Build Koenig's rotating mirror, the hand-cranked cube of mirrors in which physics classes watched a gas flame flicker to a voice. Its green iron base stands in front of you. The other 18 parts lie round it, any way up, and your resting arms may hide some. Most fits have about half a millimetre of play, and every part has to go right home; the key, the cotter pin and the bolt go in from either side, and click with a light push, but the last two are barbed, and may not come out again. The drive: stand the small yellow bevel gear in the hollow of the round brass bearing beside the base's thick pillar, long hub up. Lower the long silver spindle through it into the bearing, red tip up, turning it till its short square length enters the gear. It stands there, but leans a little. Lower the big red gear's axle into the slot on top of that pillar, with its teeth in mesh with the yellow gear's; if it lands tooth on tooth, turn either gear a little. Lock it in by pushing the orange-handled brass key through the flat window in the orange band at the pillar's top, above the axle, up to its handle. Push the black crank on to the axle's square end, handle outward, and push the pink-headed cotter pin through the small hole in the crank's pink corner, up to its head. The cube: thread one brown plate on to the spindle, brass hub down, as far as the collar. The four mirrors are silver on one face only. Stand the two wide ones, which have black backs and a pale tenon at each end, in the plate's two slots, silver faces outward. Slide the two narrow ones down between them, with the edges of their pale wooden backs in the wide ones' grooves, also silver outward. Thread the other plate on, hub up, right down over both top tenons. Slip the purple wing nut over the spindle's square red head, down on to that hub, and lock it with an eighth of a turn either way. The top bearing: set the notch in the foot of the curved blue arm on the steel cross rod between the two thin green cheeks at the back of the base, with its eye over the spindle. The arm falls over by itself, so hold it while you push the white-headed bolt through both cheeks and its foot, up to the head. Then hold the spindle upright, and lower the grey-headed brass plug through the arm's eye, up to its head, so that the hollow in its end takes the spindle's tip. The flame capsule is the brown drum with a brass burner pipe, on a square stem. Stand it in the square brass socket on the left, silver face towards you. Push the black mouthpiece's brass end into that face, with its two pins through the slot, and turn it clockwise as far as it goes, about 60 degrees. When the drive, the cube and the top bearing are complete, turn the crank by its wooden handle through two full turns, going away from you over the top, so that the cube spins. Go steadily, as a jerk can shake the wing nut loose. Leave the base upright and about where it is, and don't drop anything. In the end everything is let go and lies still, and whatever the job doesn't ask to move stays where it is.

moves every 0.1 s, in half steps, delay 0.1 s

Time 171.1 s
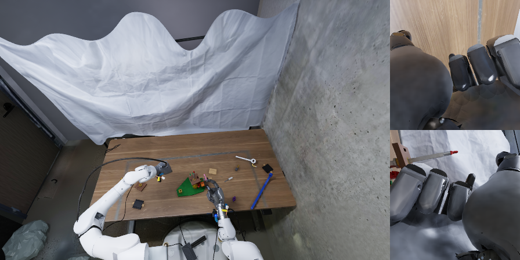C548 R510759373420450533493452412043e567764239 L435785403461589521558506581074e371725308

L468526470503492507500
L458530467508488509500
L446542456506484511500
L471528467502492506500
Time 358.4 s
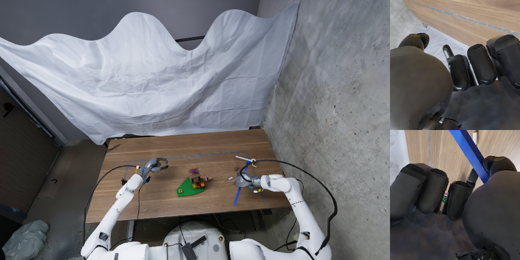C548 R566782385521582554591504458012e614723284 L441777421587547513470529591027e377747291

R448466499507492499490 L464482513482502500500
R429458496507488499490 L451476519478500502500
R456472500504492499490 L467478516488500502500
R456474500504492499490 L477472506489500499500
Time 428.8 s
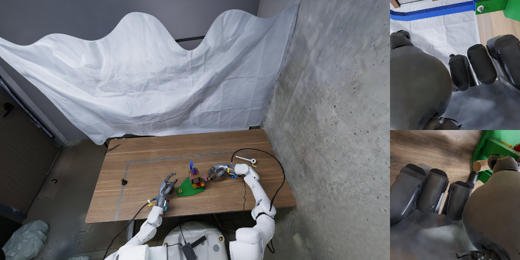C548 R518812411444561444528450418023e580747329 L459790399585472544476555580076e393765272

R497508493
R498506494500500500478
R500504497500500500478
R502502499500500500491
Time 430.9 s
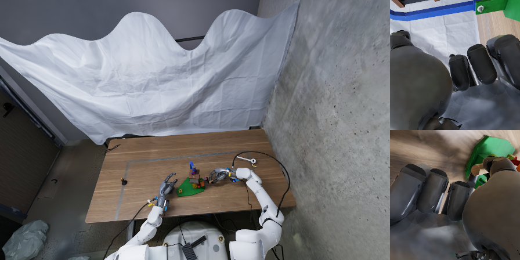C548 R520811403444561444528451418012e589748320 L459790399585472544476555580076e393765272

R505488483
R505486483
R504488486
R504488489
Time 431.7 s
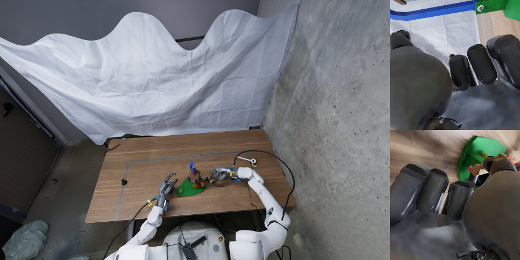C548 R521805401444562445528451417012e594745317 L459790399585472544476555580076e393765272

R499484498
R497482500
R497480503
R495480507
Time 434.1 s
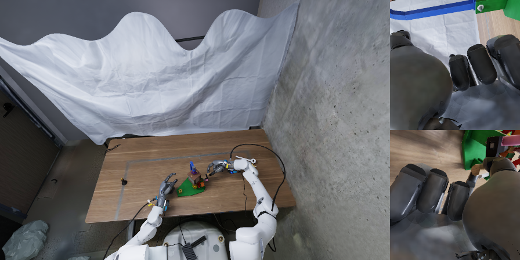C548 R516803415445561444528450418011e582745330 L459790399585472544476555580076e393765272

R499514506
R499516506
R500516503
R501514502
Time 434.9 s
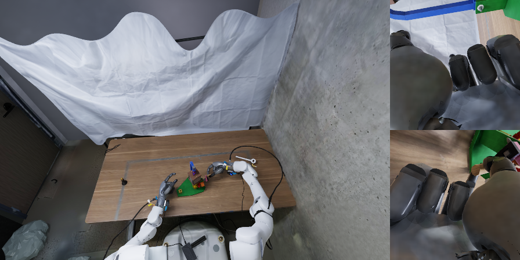C548 R516809414445561444529451418011e578746332 L459790399585472544476555580076e393765272

R506518488
R506518485
R506516485
R507512484
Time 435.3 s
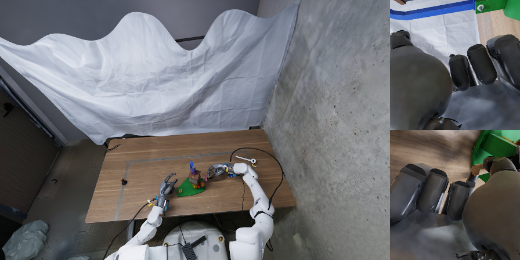C548 R517812412444561444528450418011e579747330 L459790399585472544476555580076e393765272

R508510481
R508508478
R506506479
R508504481
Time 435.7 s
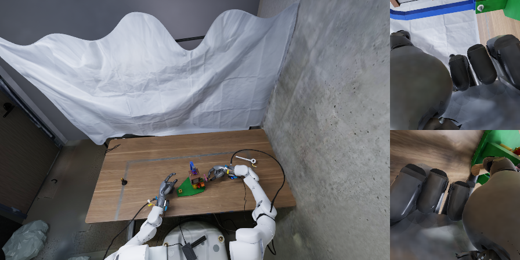C548 R518813409444561444528451418011e582748327 L459790399585472544476555580076e393765272

R506500479
R508498478
R506498479
R506496482
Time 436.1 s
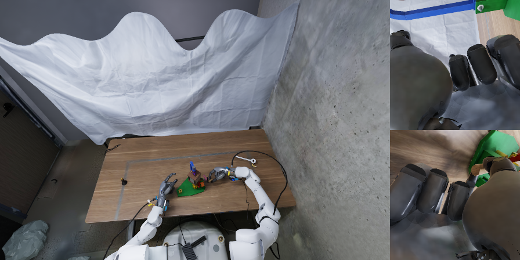C548 R519813406444561444528451418011e585748323 L459790399585472544476555580076e393765272

R506492482
R508490481
R506490482
R504488486
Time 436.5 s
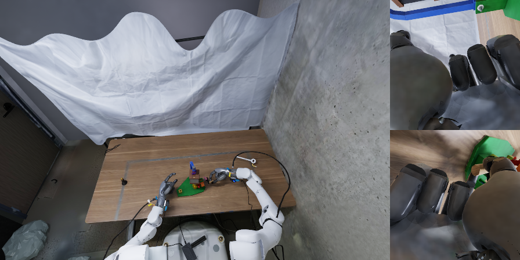C548 R520811403444561444528451418011e589747320 L459790399585472544476555580076e393765272

R503486487
R503484487
R504484489
R504482492
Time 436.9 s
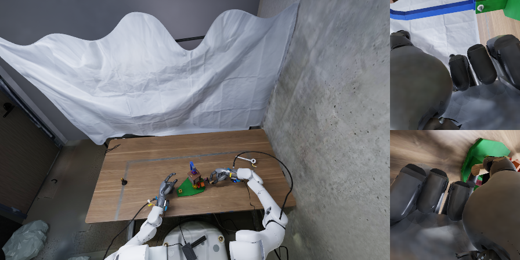C548 R521808401444561444528450418011e592746318 L459790399585472544476555580076e393765272

R501482494
R501482494
R499482496
R500482500
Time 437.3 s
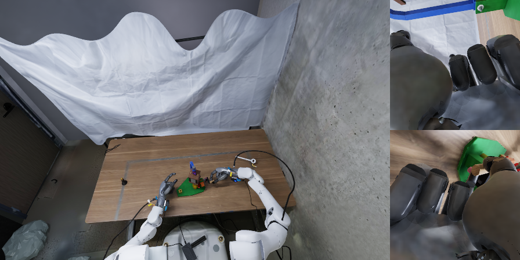C548 R521805401444561444528451418011e594745317 L459790399585472544476555580076e393765272

R498482501
R498480504
R498478504
R496480508
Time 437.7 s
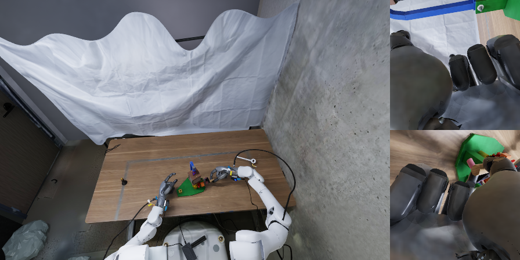C548 R521802401444561444527450418011e594744317 L459790399585472544476555580076e393765272

R496480511
R494480515
R496482514
R494486515
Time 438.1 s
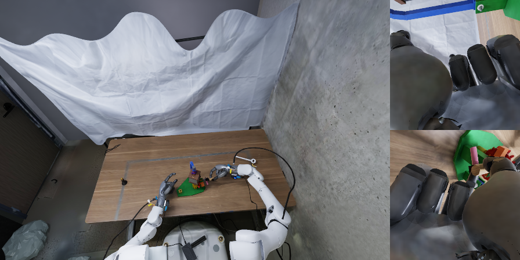C548 R520800403444561444528450418011e594743318 L459790399585472544476555580076e393765272

R494488518
R492488522
R494490521
R492494519
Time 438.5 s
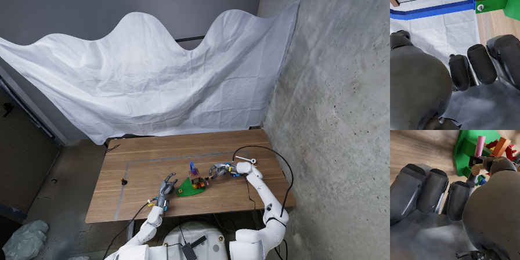C548 R519798406445561444528450418011e592743321 L459790399585472544476555580076e393765272

R494496521
R494498521
R492498519
R494502518
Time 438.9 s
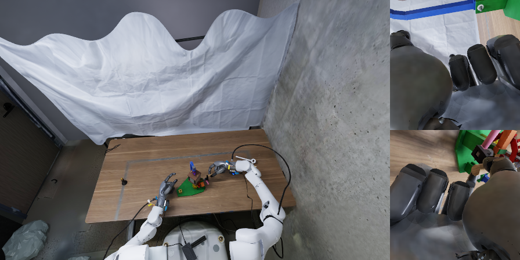C548 R518798410445561444528450418011e589743324 L459790399585472544476555580076e393765272

R494506518
R494508518
R495506517
R496508514
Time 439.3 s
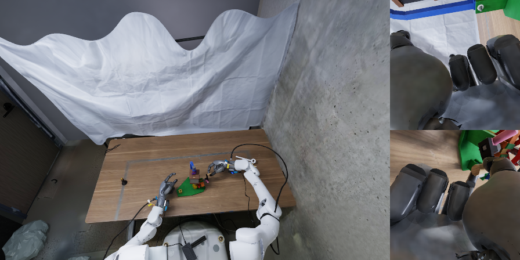C548 R517800413445561444528450418011e585744328 L459790399585472544476555580076e393765272

R497512513
R497514513
R496512511
R499512508
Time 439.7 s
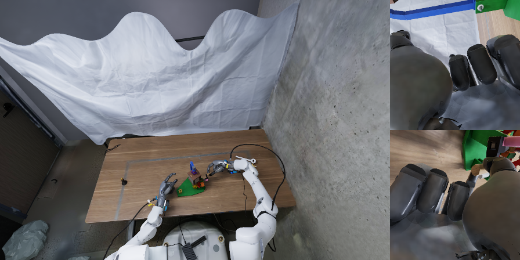C548 R516804415445561444528450418011e582745330 L459790399585472544476555580076e393765272

R499514506
R501516504
R501514504
R501514502
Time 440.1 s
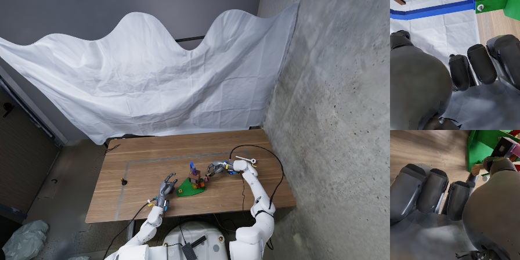C548 R516807415445561443528450418011e579745332 L459790399585472544476555580076e393765272

R502514499
R502516496
R503518495
R505518491
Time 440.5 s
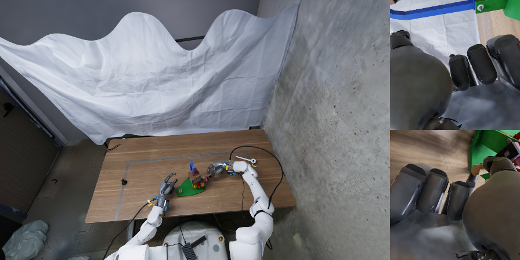C548 R516809414445561444529451418011e578746332 L459790399585472544476555580076e393765272

R506518488
R507518484
R506514485
R507510484
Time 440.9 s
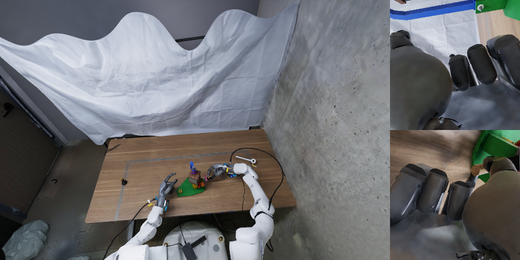C548 R517812412444561444528451418011e579747330 L459790399585472544476555580076e393765272

R506508482
R508508481
R506506482
R504504486
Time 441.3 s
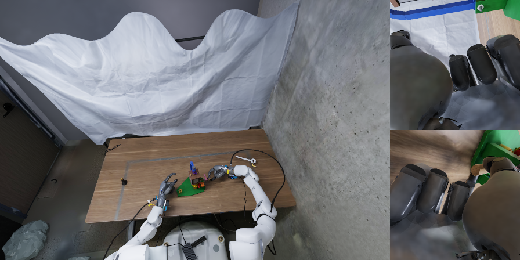C548 R518813409444561444528451418011e582748327 L459790399585472544476555580076e393765272

R506502488
R506500485
R504500486
R504500492
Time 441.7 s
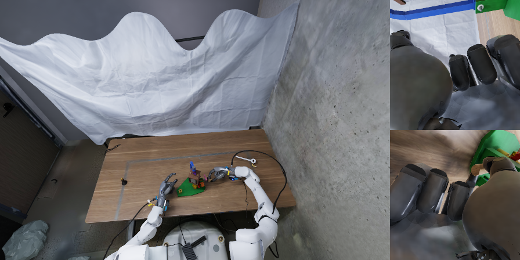C548 R519813407444561444528451418011e584748325 L459790399585472544476555580076e393765272

R502500496
hold
hold
R502502499499500498518
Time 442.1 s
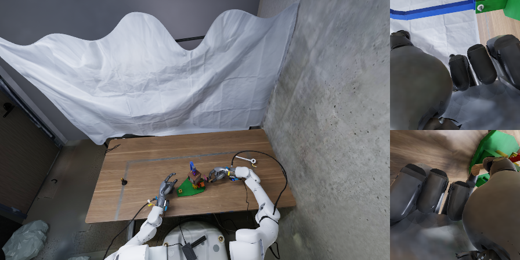C548 R519813406444561444528451418011e585748324 L459790399585472544476555580076e393765272

R502502499499500498518
R502500499500500500513
hold
hold
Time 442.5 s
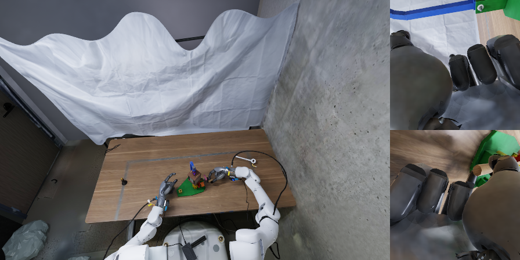C548 R519814406445562444528450418024e585748324 L459790399585472544476555580076e393765272

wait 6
R503498503
R505494506
R517482517
R526470528
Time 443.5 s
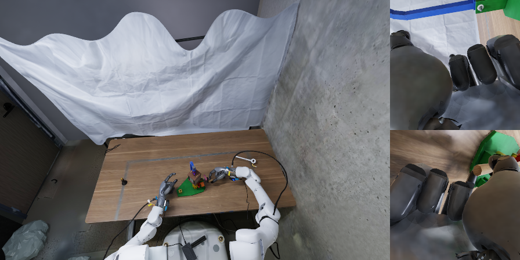C548 R520813406445561443528450418024e585748324 L459790399585472544476555580076e393765272

R541466541506504495500
R552470548511508491500
R563482546517512486500
R568492543520514484500
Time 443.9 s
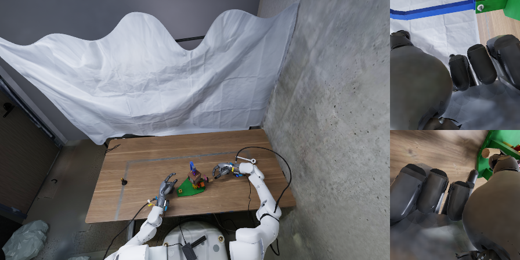C548 R528808413446566448523453415024e586745326 L459790399585472544476555580076e393765272

R550500524514510489500
R549506519514510486500
R555508527519512482500
R549504522517510486500
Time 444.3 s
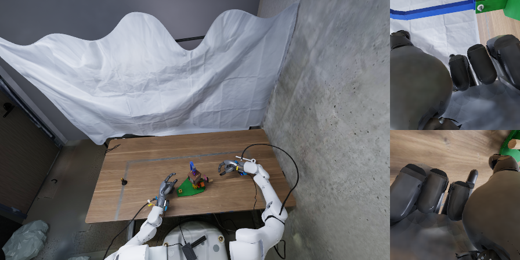C548 R539808420449577462512462408024e592742323 L459790399585472544476555580076e393765272

R550504521516512487500
R557508526519514482500
R550506521514510486500
R548506521516510487500
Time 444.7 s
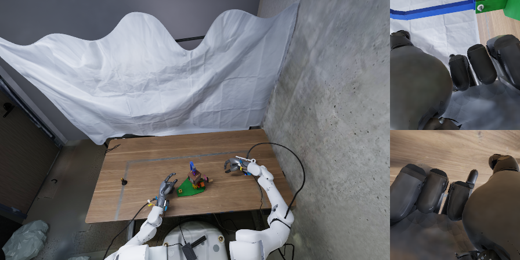C548 R550808425455586476500474404024e597740318 L459790399585472544476555580076e393765272

R557508529520514484500
R550506521514512486500
R549506519514510486500
R557508529520512484500
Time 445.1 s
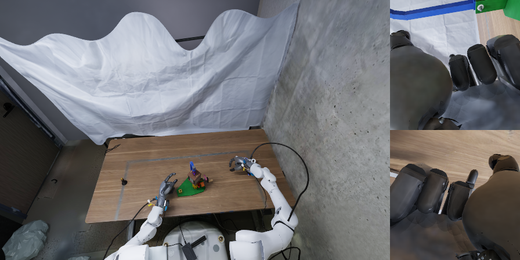C548 R559809430462592490491485402024e600738314 L459790399585472544476555580076e393765272

R549506522517512486500
R549508519514512486500
R557508526519512482500
R549506522516510487500
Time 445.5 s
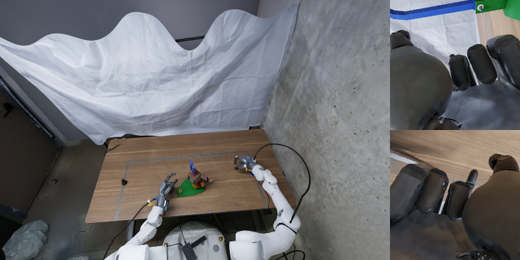C548 R570810435472596505482500402024e601738312 L459790399585472544476555580076e393765272

R546506522516510487500
R560508529519514482500
R552510522514512486500
R549510522516512487500
